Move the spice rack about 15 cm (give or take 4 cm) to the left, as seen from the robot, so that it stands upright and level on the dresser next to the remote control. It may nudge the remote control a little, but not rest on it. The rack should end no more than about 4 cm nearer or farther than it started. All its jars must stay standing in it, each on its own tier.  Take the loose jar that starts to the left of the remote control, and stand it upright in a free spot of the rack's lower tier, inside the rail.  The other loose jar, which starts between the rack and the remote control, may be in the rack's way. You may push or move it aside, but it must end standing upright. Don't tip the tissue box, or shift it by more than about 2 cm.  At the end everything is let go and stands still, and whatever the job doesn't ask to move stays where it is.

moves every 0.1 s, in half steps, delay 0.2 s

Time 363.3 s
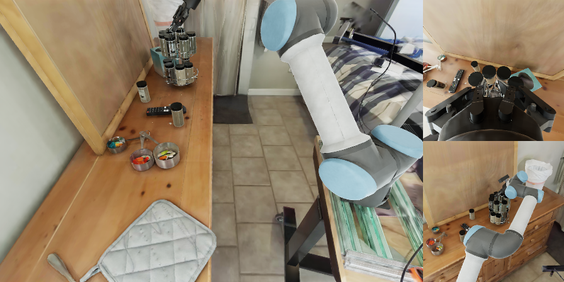C543 R451563502438577483475500597031

R500494500
R500494500
R500496500
hold
hold
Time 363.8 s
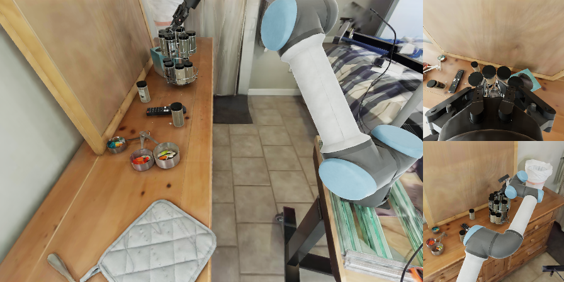C543 R451563502438577484474500597031

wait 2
R497498496500502498490
R491500485499508496490
R483500470501516494490
R478500453501524494490
R473500440501530494490
R475502427501536494490
R478502417501540496490
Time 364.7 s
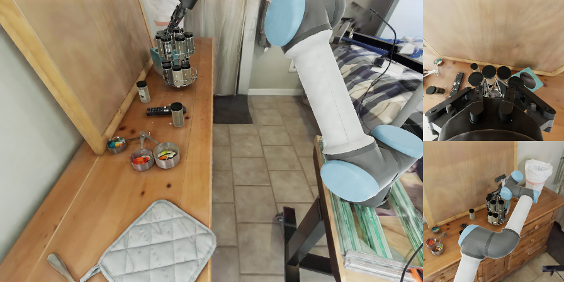C543 R448563495439579492487500599031

R485500411502542500490
R493498410503542504490
R500498415501538506490
R505498422501534506490
R508498440499526506490
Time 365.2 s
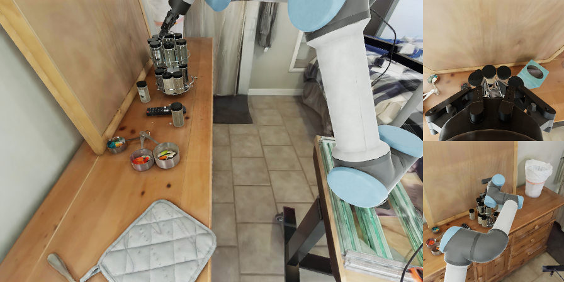C543 R445563475440579512519499598031

R505500461501518506490
R503500483501508504490
hold
hold
hold
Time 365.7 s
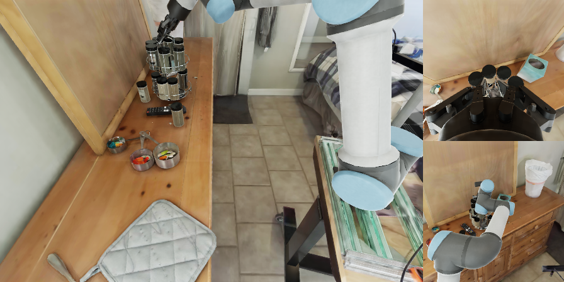C543 R446562467439577520531500595031

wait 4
R502508500
R508518499
R512524498
R508514499
R502504500
hold
